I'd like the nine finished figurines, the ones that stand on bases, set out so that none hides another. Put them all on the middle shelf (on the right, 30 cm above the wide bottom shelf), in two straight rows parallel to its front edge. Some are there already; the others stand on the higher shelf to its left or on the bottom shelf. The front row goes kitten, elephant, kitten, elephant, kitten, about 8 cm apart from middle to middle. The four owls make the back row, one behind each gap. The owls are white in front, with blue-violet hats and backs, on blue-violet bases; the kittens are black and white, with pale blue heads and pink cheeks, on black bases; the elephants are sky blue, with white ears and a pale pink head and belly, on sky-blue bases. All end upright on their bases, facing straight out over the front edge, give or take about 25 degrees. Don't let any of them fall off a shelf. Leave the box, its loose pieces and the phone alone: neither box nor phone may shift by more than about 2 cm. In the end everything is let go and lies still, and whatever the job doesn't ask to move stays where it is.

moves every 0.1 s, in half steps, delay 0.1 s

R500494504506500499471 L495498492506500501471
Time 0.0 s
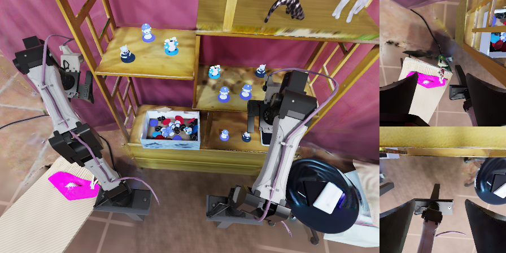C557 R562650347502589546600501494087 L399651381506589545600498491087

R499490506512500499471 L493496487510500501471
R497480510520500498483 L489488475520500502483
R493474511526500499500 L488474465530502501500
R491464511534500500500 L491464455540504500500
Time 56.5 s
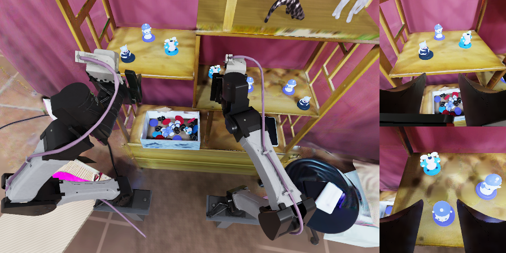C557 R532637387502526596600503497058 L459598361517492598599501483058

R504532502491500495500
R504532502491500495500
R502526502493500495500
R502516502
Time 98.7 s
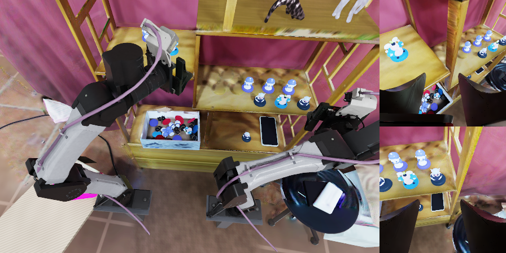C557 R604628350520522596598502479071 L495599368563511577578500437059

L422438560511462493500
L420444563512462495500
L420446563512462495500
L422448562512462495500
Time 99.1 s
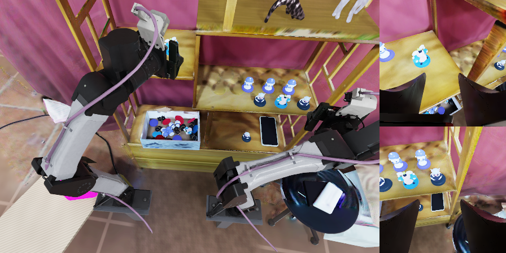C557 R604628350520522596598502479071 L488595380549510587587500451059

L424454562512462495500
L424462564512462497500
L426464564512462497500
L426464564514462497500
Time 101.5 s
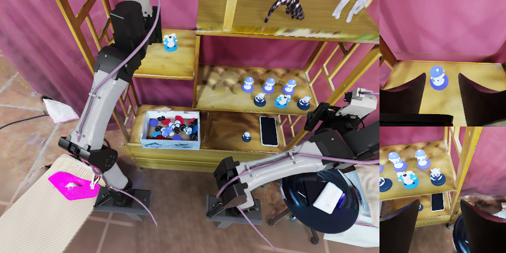C557 R604628350520522596598502479071 L466595414503505600600501497059

L493486489
L495490488
L497492492
L500498496
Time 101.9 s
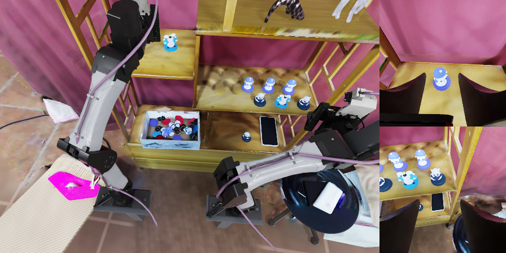C557 R604628350520522596598502479071 L465593413502503600600501498059

hold
L502504502
L502504502
L502504502
L502504502
L502504502
L502504502
L502504502
L502504502
L502504502
L502504502
L502504502
L502504502
L500524516500498500487
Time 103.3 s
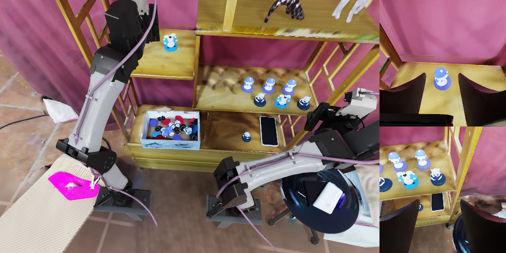C557 R604628350520522596598502479071 L465592412502502600600501498059

L499540526500496500487
L495554531496494502492
L493546525494494503500
L490530521496494500500
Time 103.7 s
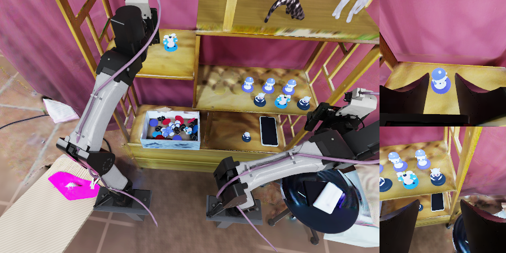C557 R604628350520522596598502479071 L465597417501501600600501499046

L490518519
L492518521
L496524523
L499526524
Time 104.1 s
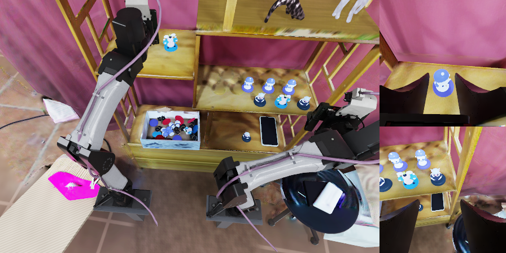C557 R604628350520522596598502479071 L464598419499501600600500501046

L503530528
L505534530
L507536529494500503500
L507534525492500503500
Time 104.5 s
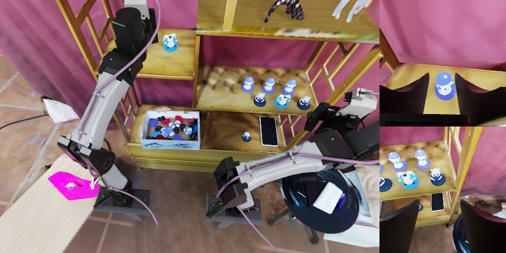C557 R604628350520522596598502479071 L463599420498499600600500502046

L506530521492500503500
L506526517494500503500
L506524515494500503500
L506524515494500503500
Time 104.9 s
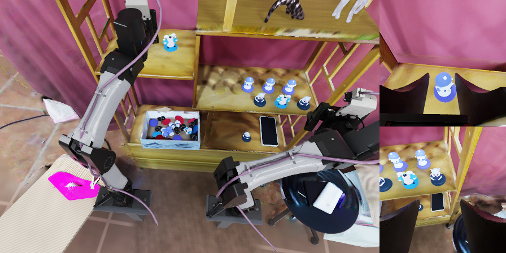C557 R604628350520522596598502479071 L463600421497500600600500503046

L506524515494500503500
L505522514
L503516510
L500508504
hold
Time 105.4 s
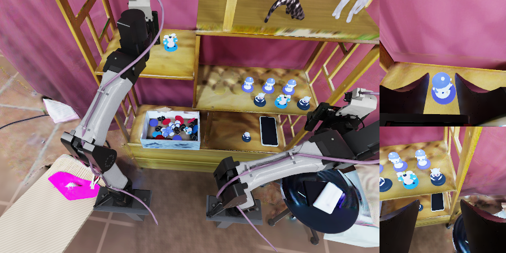C557 R604628350520522596598502479071 L464603423497502600600501503046

hold
hold
L500500500500500500467
L500500500500500500467
L500500500500500500481
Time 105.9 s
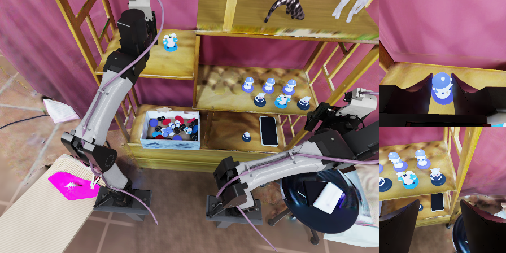C557 R604628350520522596598502479071 L464603423497502600600501503031

L500500500500500500485
L500500500500500500485
L500500500500500500485
L500492500
L500484500
L500476500
L500466500
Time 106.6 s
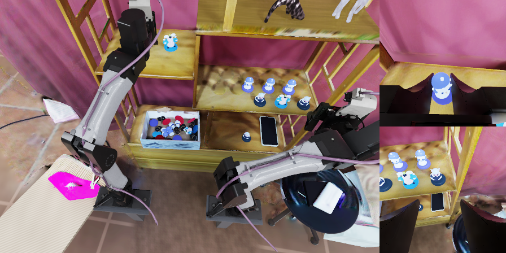C557 R604628350520522596598502479071 L464603423497503600600502503029

L500468498
L498468496506500497490
L497470492506500497490
L497468492508500497490
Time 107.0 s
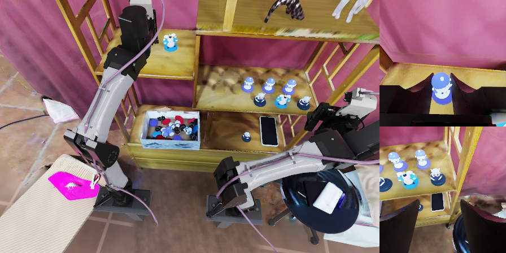C557 R604628350520522596598502479071 L464603424497505600600503503029

L497470492508500497490
L497472492506500497490
L497474494506500497490
L498482496
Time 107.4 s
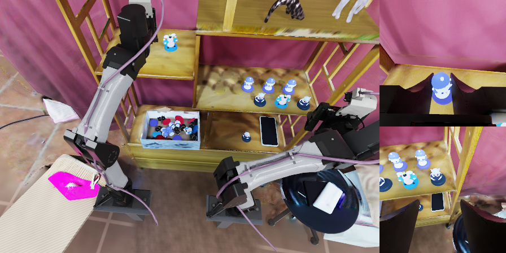C557 R604628350520522596598502479071 L464600423497503600600502503029

L500496498
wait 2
L501496488500506500490
L499490474500510500490
L501486452500518500490
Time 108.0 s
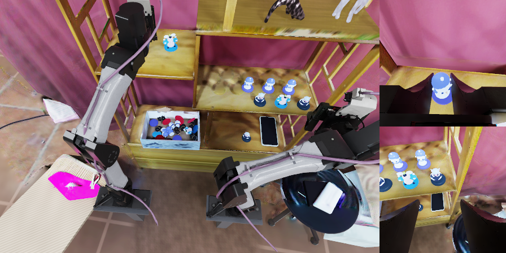C557 R604628350520522596598502479071 L464599423498503600600501502029

L502476427502524498490
L506472405502530498490
L512474398502532498490
L515486416500530498490
